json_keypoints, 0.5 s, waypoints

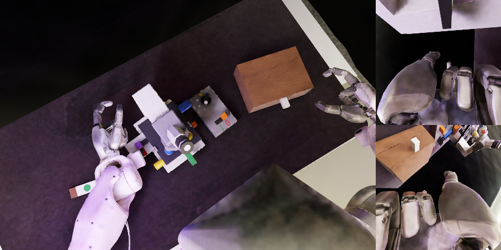R 260 -410 177, 67 55 -49, -59 80 11, 78, tips -66 -49 200, -64 -138 200, -28 -76 100, -9 -79 93, 9 -87 83. L 546 91 135, 56 -83 6, 67 41 -62, 35, tips -51 75 197, -50 119 198, -23 75 103, -3 77 97, 16 85 87. Camera 247 38 952, 17 -11 -98, -54 -84 0
{"right": {"points": [179.7, -477.0, 236.1, 288.7, -449.8, 171.4, 231.4, -371.1, 182.0], "thumb": [-65.8, -48.9, 200.1], "index": [-64.2, -138.1, 200.0], "middle": [-27.6, -76.5, 99.6], "ring": [-8.8, -79.1, 93.2], "little": [9.5, -86.9, 82.7]}, "left": {"points": [478.4, 190.4, 127.2, 564.1, 102.6, 117.9, 527.4, 80.2, 151.5], "thumb": [-50.6, 74.8, 197.4], "index": [-50.1, 118.6, 198.0], "middle": [-22.6, 75.3, 102.8], "ring": [-2.9, 77.2, 96.9], "little": [15.7, 84.6, 87.1]}}

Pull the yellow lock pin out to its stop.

{"right": {"points": [163.5, -417.1, 101.0, 270.0, -372.4, 41.4, 222.6, -301.5, 93.7], "thumb": [-65.7, -49.3, 200.1], "index": [-64.0, -137.7, 200.0]}, "left": {"points": [478.4, 189.9, 127.2, 563.9, 102.0, 118.0, 527.4, 79.7, 151.5]}}
